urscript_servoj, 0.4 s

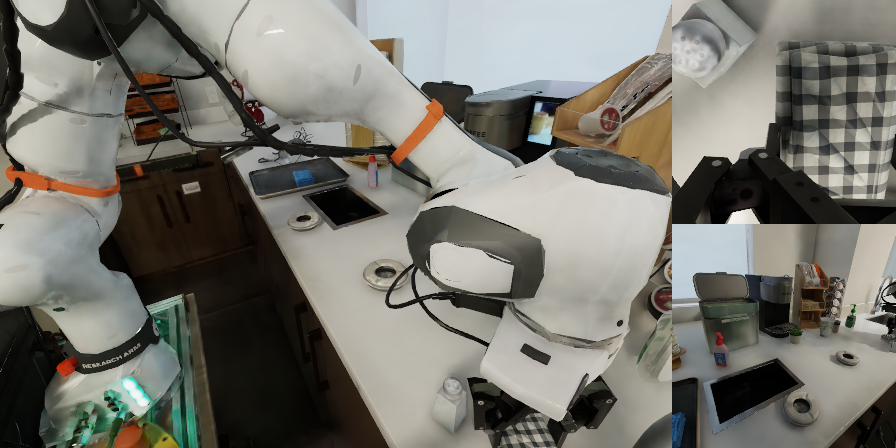R joints -15 28 -30 -109 20 134 62, 464 -433 49, 1 -1 -100, 88 -48 1, 66. Camera 202 -547 484, 34 80 -49, 90 -43 -9
servoj([-0.2633, 0.4919, -0.5256, -1.8963, 0.3455, 2.3416, 1.0894])
rq_move(63)

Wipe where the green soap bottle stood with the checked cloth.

servoj([-0.2763, 0.5579, -0.5201, -1.8440, 0.3712, 2.3338, 1.1205])
rq_move(178)
